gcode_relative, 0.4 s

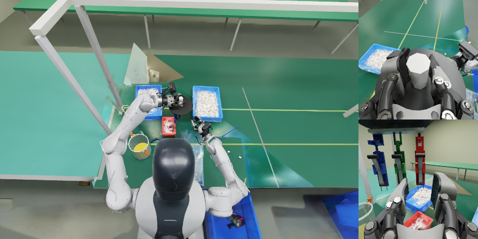R 541 -137 431, 67 63 41, 69 -73 -1, 38. L 574 -56 592, 26 -94 -21, -96 -27 0, 27. Camera -108 -20 1408, 55 -1 -84, 2 -100 2

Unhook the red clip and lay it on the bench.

T1 G91 G1 X15.3 Y12.4 Z1.7 A0.0 B0.1 C0.9 S37.7
T2 G91 G1 X0.0 Y0.0 Z0.0 A0.0 B0.0 C0.0 S0.0
